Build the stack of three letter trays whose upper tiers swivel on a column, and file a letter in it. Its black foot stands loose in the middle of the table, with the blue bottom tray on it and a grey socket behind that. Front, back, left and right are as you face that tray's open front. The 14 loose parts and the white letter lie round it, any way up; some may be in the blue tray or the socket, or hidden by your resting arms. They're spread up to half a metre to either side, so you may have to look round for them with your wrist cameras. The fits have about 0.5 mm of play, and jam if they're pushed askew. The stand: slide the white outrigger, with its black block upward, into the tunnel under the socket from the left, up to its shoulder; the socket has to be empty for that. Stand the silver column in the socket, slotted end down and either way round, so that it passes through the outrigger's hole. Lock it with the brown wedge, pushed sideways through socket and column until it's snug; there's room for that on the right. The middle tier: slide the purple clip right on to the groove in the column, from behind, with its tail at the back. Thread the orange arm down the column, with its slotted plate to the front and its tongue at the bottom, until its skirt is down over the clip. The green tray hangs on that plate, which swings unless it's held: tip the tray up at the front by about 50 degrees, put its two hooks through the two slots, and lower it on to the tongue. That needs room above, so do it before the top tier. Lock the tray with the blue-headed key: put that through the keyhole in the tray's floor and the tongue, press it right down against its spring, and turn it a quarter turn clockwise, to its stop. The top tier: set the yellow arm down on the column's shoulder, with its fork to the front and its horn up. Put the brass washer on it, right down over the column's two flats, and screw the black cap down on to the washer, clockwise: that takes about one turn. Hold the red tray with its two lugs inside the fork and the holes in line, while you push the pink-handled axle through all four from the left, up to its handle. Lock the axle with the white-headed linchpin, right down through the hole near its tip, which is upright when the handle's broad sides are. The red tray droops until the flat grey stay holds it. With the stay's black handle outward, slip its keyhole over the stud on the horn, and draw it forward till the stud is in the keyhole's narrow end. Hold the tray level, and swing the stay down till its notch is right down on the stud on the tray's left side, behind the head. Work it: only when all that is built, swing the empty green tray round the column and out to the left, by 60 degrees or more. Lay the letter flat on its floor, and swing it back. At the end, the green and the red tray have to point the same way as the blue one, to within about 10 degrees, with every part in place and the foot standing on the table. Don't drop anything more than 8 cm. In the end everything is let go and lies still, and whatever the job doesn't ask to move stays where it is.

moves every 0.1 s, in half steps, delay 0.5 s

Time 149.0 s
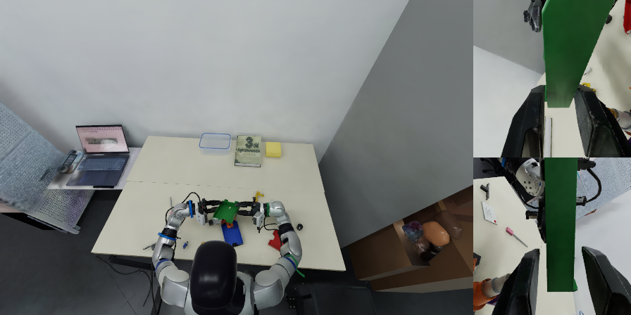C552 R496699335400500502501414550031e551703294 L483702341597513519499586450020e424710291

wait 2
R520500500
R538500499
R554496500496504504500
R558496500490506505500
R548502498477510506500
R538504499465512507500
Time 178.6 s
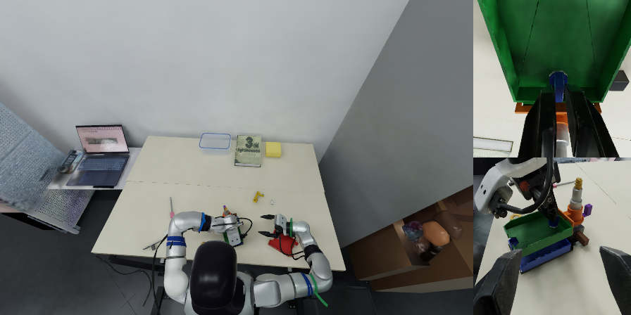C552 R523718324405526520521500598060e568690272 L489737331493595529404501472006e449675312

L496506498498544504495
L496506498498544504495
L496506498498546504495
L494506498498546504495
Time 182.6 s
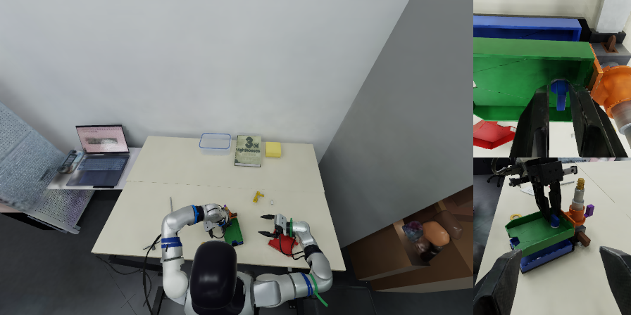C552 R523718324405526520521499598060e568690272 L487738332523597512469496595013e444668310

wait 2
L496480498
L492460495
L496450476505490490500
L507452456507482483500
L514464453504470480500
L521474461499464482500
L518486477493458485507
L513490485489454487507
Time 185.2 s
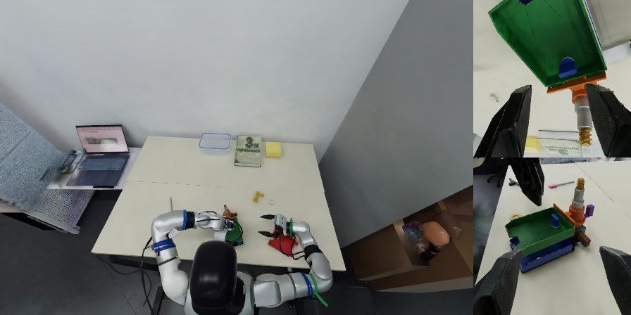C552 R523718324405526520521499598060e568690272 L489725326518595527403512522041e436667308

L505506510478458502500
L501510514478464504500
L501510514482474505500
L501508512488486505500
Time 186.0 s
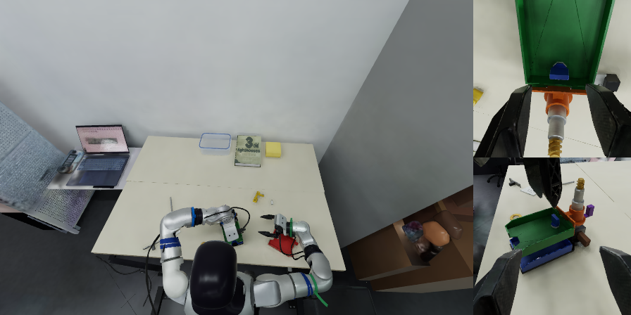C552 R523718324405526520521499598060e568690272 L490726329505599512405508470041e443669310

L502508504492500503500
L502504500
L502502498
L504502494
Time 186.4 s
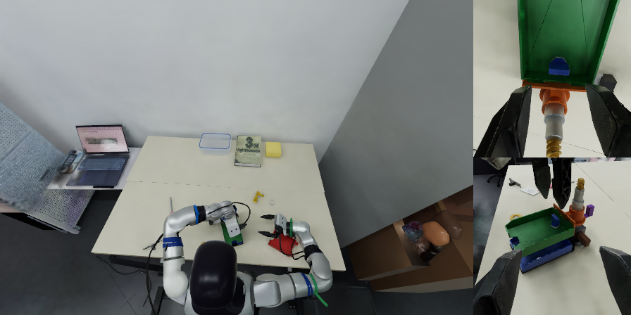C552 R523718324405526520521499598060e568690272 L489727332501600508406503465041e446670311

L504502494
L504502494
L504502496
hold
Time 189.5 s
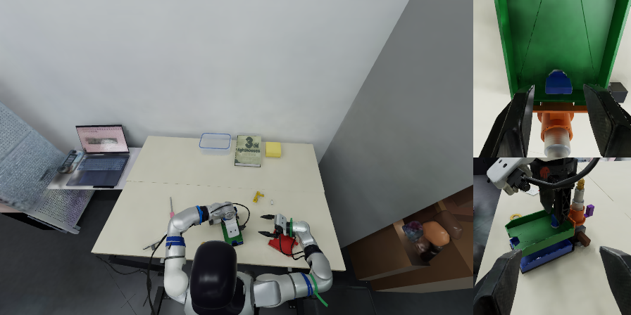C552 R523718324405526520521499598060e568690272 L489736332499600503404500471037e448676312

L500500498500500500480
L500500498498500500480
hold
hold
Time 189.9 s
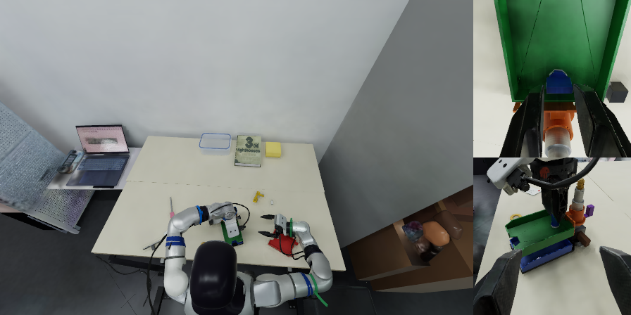C552 R523718324405526520521499598060e568690272 L489736332499600503404500472021e448676312

hold
hold
L500502502500504500490
L500506502500506500490
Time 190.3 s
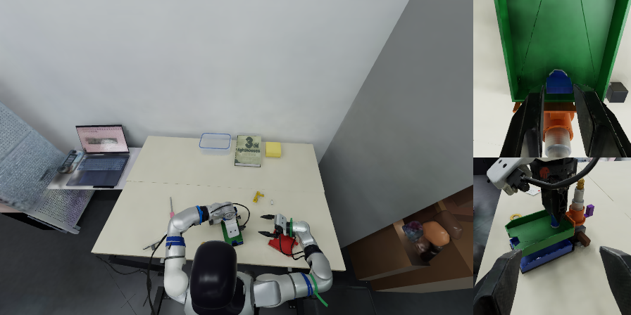C552 R523718324405526520521499598060e568690272 L489736332499600503404500472021e448676312

L500504500500516502490
L500504500500522502490
L500502500500518502490
L500502500502510500490
hold
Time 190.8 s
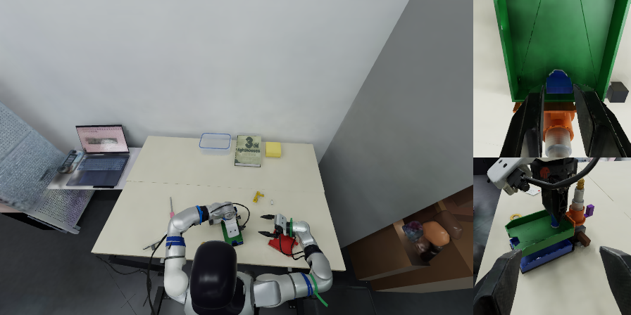C552 R523718324405526520521499598060e568690272 L489736332499600503404500473021e448676312

hold
hold
hold
L500502498500502500514
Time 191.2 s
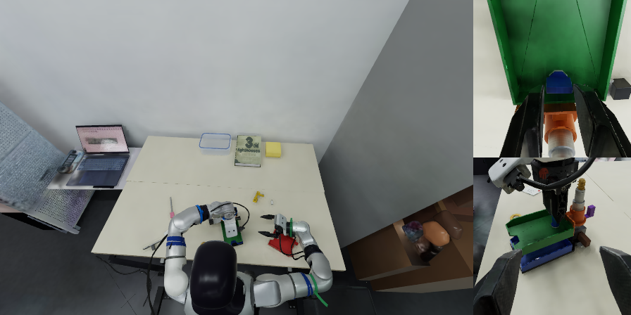C552 R523718324405526520521499598060e568690272 L489736332499600503402499481021e448676312

L500502498500500500513
L500502498500500500510
hold
hold
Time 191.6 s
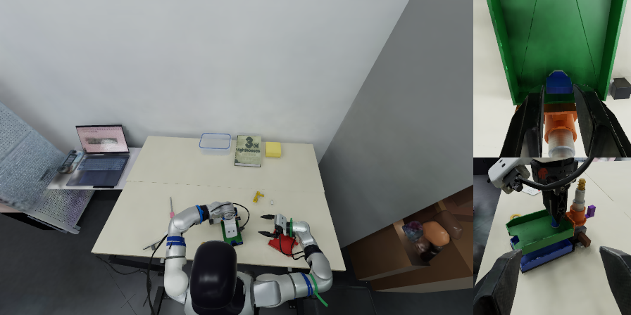C552 R523718324405526520521499598060e568690272 L489736332499600503402499482021e448676312

hold
hold
hold
hold
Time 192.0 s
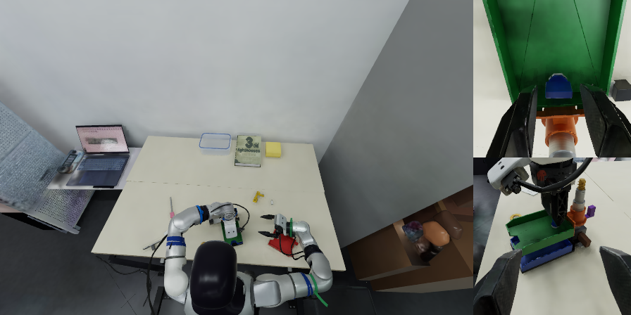C552 R523718324405526520521499598060e568690272 L489737332499600503401500483032e448676312

hold
R507500515498512494500 L500478500
R512500527497526490500 L500460498
R515500537497536486500 L498452500493490491500
R513500537497538486500 L500458498485478483500
R511498539497538486500 L498466500482470477500
R509500539497538486500 L500470500482468473500
R505502537495540490500 L498472500480466472500
R505504537495540490500 L500472498480468472500
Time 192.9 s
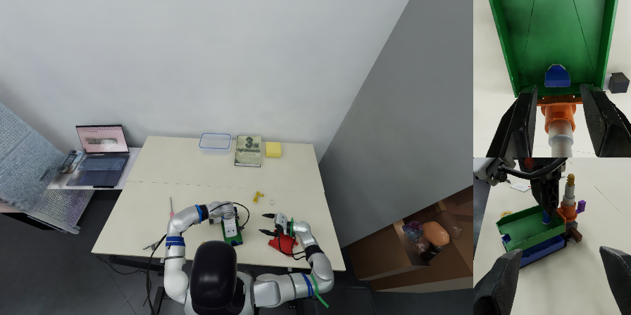C552 R524718327409530528530499596060e569688271 L488733333499600505402500482032e447675312

R501506534495540492500 L500472498480468472500
R501508534494540494500 L498472500482466473500
R500508532492540495494 L496472500482466473512
R502508532492540495494 L496472500482466473512
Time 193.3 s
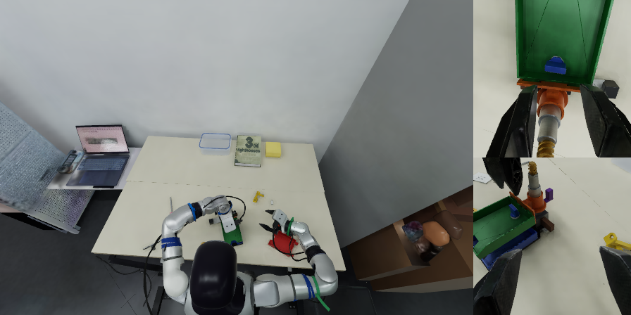C552 R527719333421539547550497586060e569683269 L487727333511599496407509466032e442673311

R498510530490540495492 L496472498480466472523
R500512530490542493495 L496470500480466472517
R500514528490540493495 L494470500482464473509
R500514528490540493500 L492470501484464473500
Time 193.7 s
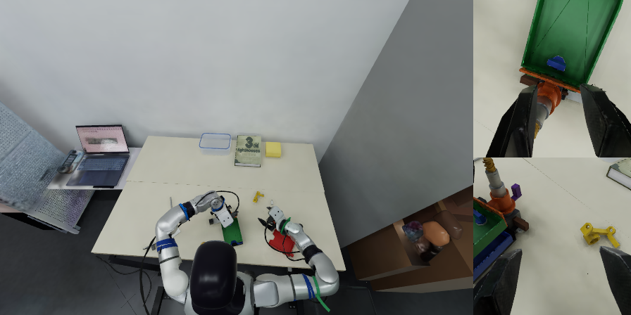C552 R527720339437545563570496572059e569681269 L486723333527596490418518446034e436674309

R500514528488540493500 L490472499484464475500
R500514526488540495500 L492472499484464475500
R500518522484540495500 L490472501484464475500
R502518522484540497500 L490472501486464475500
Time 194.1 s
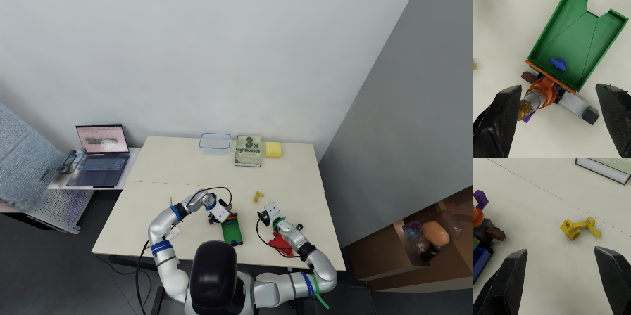C552 R527722345456550575585496553050e569683272 L484719334543589488434522428059e430674306

R502516524482540499500 L488472501486462475500
R502516524482540499500 L488472501486462475500
R500516524482540499500 L488472501486464475500
R498516522484538499500e454536547 L486472503486464475500
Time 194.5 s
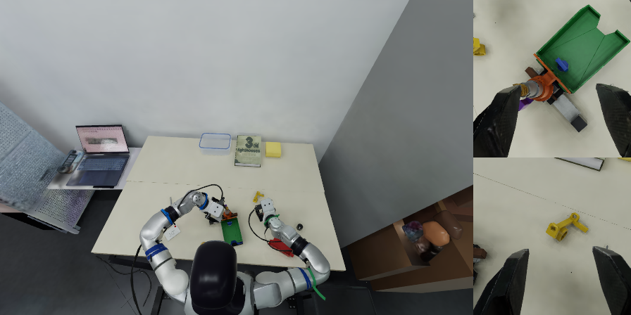C552 R526723350476555580595496531048e566688279 L481715334557582492456523413059e423674302

R498514522484538499500e449538544 L484472503486462475500
R498506526486540501500 L482474503488462475500
R502504528484540501500 L482474503488462475500
R498506526484538501500 L480474502488464475500
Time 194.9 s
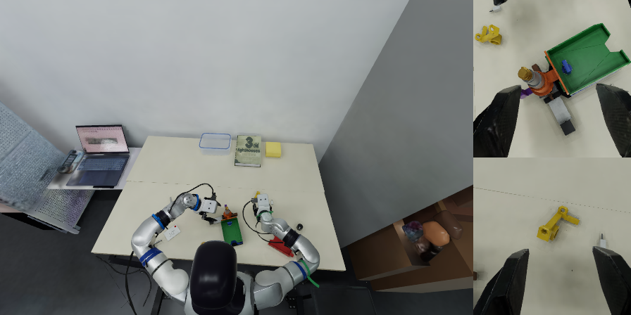C552 R525726355495563578600498509048e561693287 L477711335569573501480520404059e418673297

R491512517482532505500e441516534 L482474503488466477500
R485516509482524505500e444518526 L484478503490470479500
R485508509483518507500 L490482501491476483500
R499498508492512501500 L494488500495486488500
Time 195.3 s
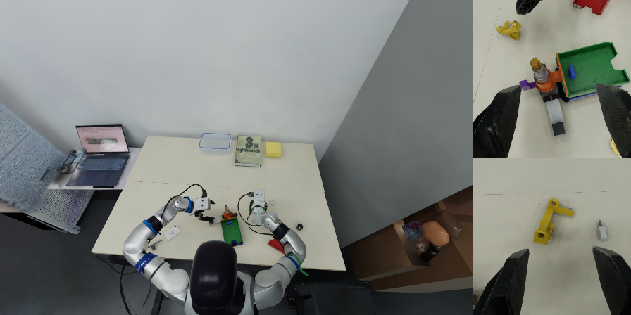C552 R524729358512571570599498486048e552699295 L473707336576564513505514401059e413673291

R492496505494506502500 L496490500497488490500
R484500503496502504500e471512506 L494490502497488490500
R476502502494500506500e465514507 L494488502497486490500
R480500502494500506500 L494488502497488490500
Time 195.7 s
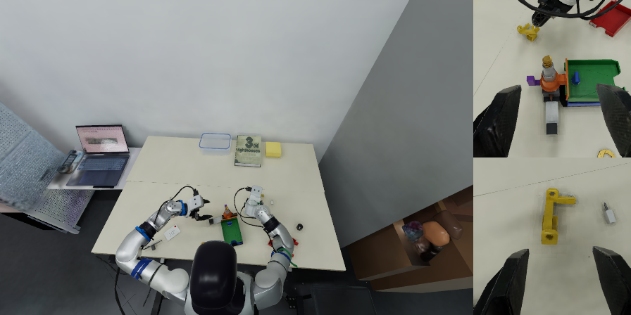C552 R521732360520580557595499469048e543701301 L470704337579556526526507404059e410672285

R496496504496502502500 L494492502497490492500
R492494505 L496494502496494494500
R488490505 L500496500
R488488505
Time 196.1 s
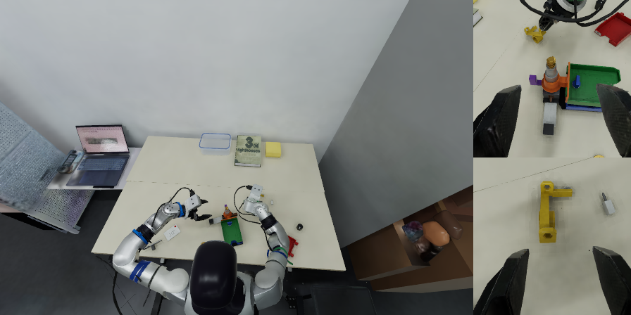C552 R520734360520584550593499464048e539702302 L468703337579553531534503406059e409671282

R488488505
R488488505
R490490505
R494494504
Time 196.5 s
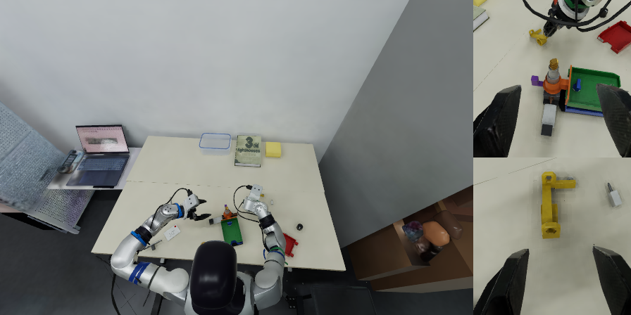C552 R520735360520586546592500461048e537703302 L468701337579550534539501408059e408671281

R496498502
hold
hold
hold
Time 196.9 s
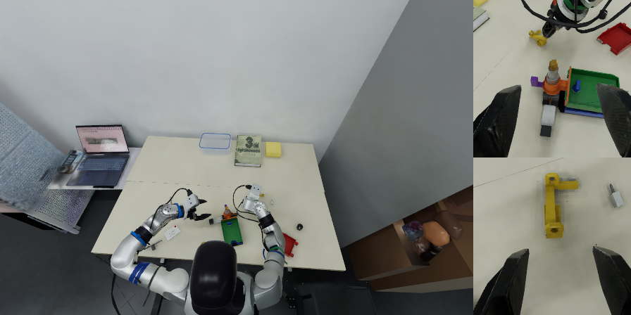C552 R519735360519586547592500462048e536703303 L468701337580550534539500408059e408671281

hold
R505514508500500500485
R507524515502500500485
R511532517500500498492
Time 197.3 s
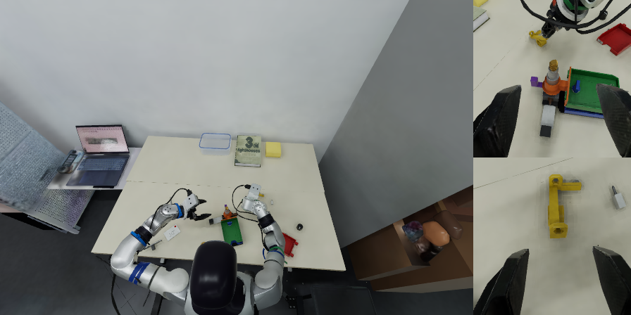C552 R519734360519586548593500463048e536702303 L468701337580550534539500408059e408671281

R511528515
R509520511e484512499
R507516509e484512499
R509516509
R519518507
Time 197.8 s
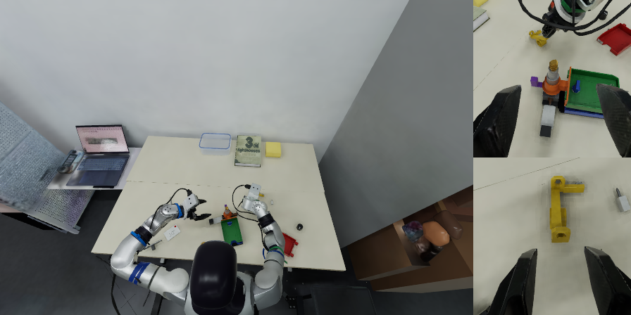C552 R519736362518585549593501464035e536702303 L468701337580550534539500408059e408671281

R510520507
R506518506
R504512506
R506508502
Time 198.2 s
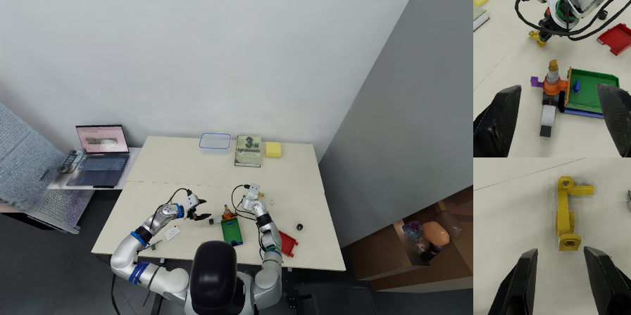C552 R518739364517585549594501465034e533703303 L468701337580550534539500408059e408671281

R504504500
hold
hold
hold
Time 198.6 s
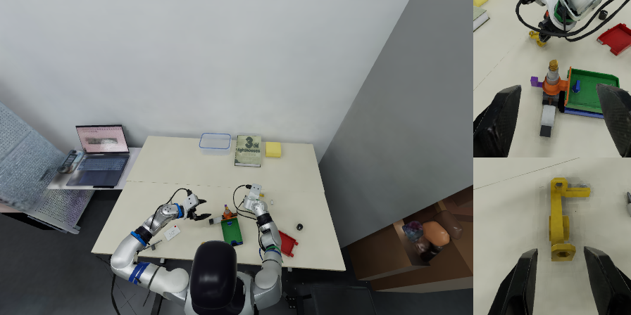C552 R520742365518586548593500464034e533703304 L468701337580550534539500408059e408671281

hold
R502502500500500500467
R502502500500500500467
R502502500500500500480
R502500498500502500484
R502500498500502500484
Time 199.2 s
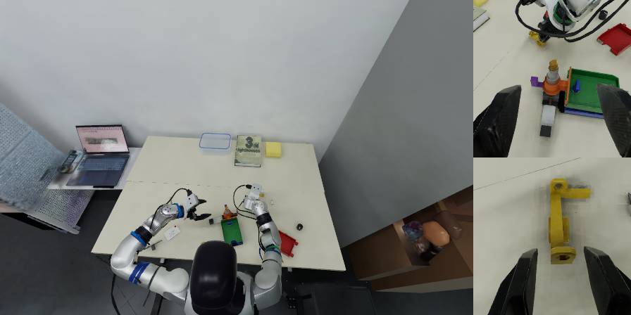C552 R520743366519585549593500464034e532703304 L468701337580550534539500408059e408671281

R500500498500500500484
hold
hold
hold
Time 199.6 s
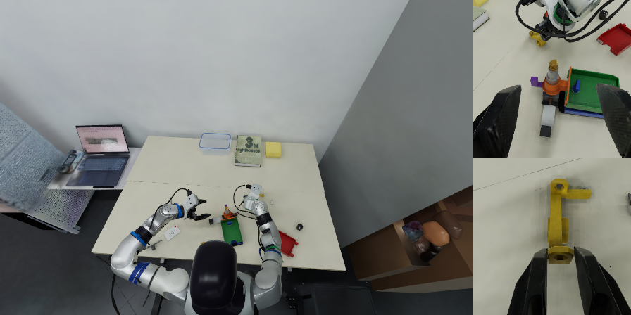C552 R521743366519585549593501464018e533703304 L468701337580550534539500408059e408671281

hold
R498482500506494498490
R496464500512486495490
R490454499523476492490
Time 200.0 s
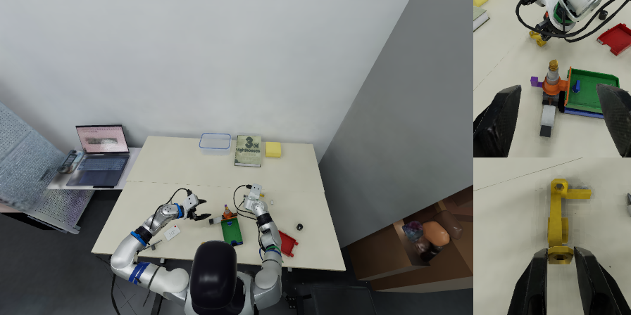C552 R521743366519585549593500463018e533703303 L468701337580550534539500408059e408671281

R482454499527470490490
R480458498531466488490
R480458500533464486490
R482460501533464486490
R480462498533466486490
R480464496533466484490
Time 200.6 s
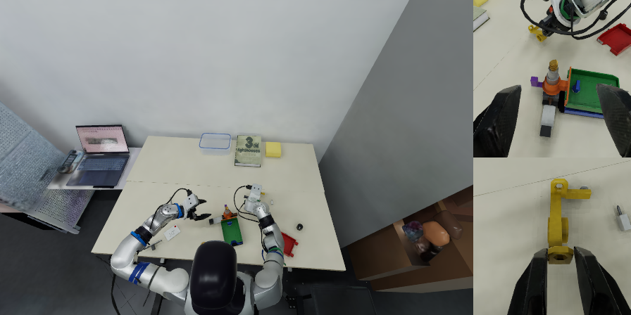C552 R521738365518580557596499471018e536705302 L468701337580550534539500408059e408671281

R480466496533468484490
R480468496535468485490
R480470496535470485490
R480470495535470483490
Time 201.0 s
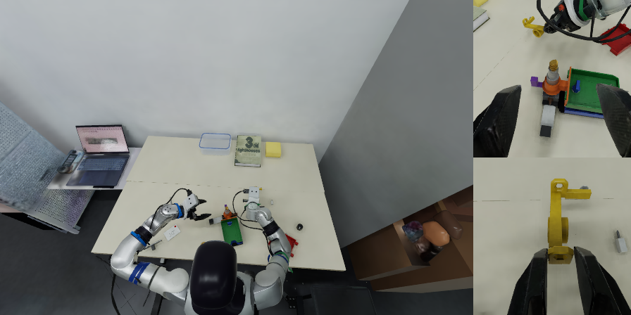C552 R519733364511568573599494491018e543707297 L468701337580550534539500408059e408671281

R480470495537470483490
R482470495537470485490
R480470495537470485490
R480468495535468485490
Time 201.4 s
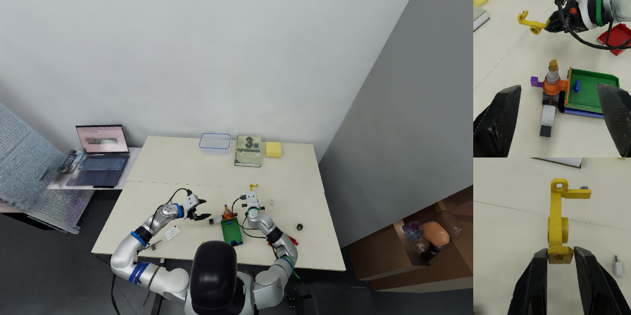C552 R517729362501553584598485508018e548708293 L468701337580550534539500408059e408671281

R481470493535468483490
R483470493537470483490e516502475
R481470491537470483490
R481470491537470483490
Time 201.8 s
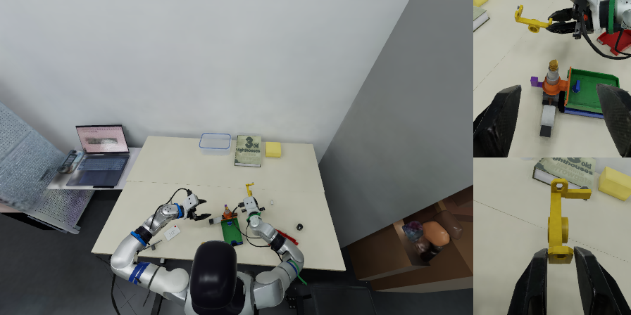C552 R514726361490537592593472521018e553708288 L468701337580550534539500408059e408671281

R485470491538470481490
R485476491535470483490
R485476489536468481490
R485480487534468480490
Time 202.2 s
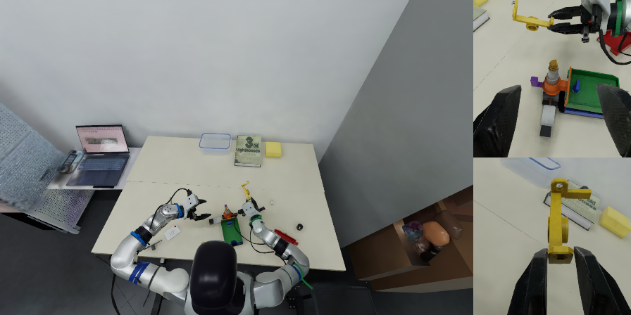C552 R512723359478523595586459530018e556707284 L468701337580550534539500408059e408671281

R485480485534470478490
R485484485532470478490
R485484485532470478490
R485482485532470478490
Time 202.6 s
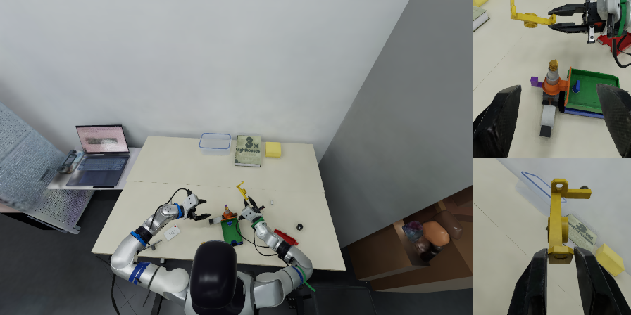C552 R509719357460505592574443535018e558706282 L468701337580550534539500408059e408671281

R485484485532470478490
R487486485532472476490
R487488485532472476490
R485488483530472478490
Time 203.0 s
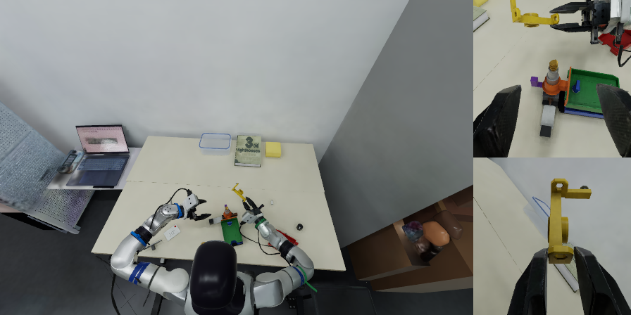C552 R506716355444495583560428535018e559705281 L468701337580550534539500408059e408671281

R487488483530472478490
R489488483530472478490
R489488485530472478490
R489490485530472480490
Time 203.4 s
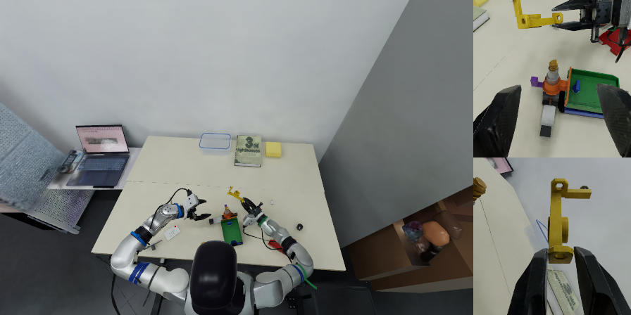C552 R503713353431489572545416530018e559704283 L468701337580550534539500408059e408671281

R489492483528472480490
R489502481526474476490
R489508481522476476490
R491510485515484481490
